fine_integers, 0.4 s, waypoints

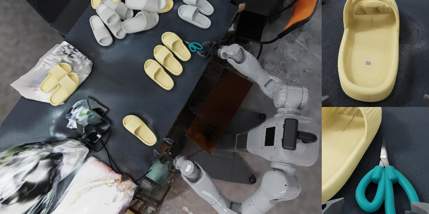R 426 -537 62, 75 -30 -59, -37 -93 0, 57. L 558 145 68, 72 -38 -58, -47 -88 0, 78. Camera 548 165 1355, 4 -19 -98, -98 -21 0
42551,-53701,6238,26032,-5009,13264,5659,55778,14461,6796,25367,-6384,13000,7782

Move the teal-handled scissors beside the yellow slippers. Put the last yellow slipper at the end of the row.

42572,-53695,6255,26041,-4983,13282,5736,55860,15433,6652,25402,-6346,12968,7876
